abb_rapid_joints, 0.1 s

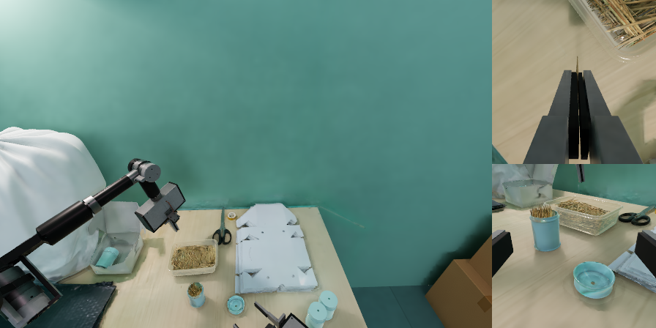R joints 92 -72 -135 -95 47 1 -33, 423 1 101, 71 70 -11, 70 -71 0, 69. L joints -137 -79 136 -67 -46 87 87, 726 269 95, 6 -20 -98, -83 53 -16, 0. Torso joints 557. Base. Camera 138 1 770, 83 1 -55, 1 -100 -1
T_ROB_R: MoveAbsJ [92.2,-72.3,-134.7,-95.3,47.1,0.7,-33.1], vmax, fine, tool0;
T_ROB_R: g_MoveTo 68.6;
T_ROB_L: MoveAbsJ [-136.9,-78.7,136.2,-67.1,-46.1,87.2,87.4], vmax, fine, tool0;
T_ROB_L: g_MoveTo 0.4;
Set_torso [556.7];
Set_base [0.0,0.0,0.0];

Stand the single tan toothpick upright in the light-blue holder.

T_ROB_R: g_MoveTo 68.9;
T_ROB_L: MoveAbsJ [-130.8,-74.2,129.0,-77.7,-51.6,84.9,82.8], vmax, fine, tool0;
T_ROB_L: g_MoveTo 0.0;
